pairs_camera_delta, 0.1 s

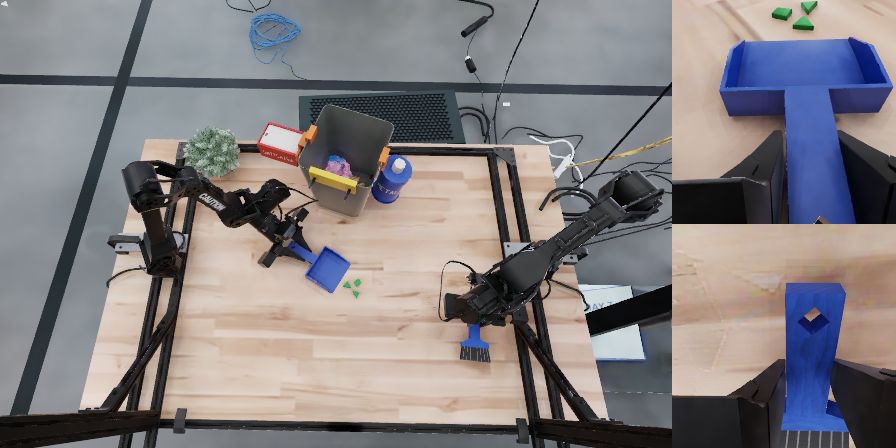R 333 239 968, -3 63 78, 100 9 -3, 23. L -84 80 1069, 71 63 31, -53 78 -34, 24. Camera 1031, 0 -40 -92

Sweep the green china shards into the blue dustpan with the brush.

R: position x=+1 y=-22 z=-50 rotation rx=+0.0 ry=-0.2 rz=+0.0 grip=-23 | L: position x=+0 y=+0 z=+0 rotation rx=+0.1 ry=+0.0 rz=-0.1 grip=-24
